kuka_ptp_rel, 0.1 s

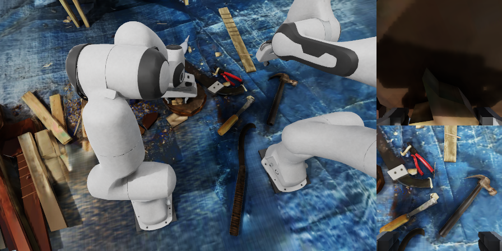R joints 0 -39 1 -158 -1 120 44, 330 -312 316, 1 -2 -100, 2 -100 2, 78. L joints -14 21 -12 -134 0 136 32, 389 100 72, -32 8 -94, -23 -97 0, 64. Camera -132 171 970, 39 -9 -92, -25 -97 0

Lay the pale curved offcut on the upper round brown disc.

L: PTP_REL {A1 -0.15, A2 0.08, A3 0.14, A4 0.12, A5 -0.14, A6 -0.21, A7 0.07}
L: GRIP(77.4)
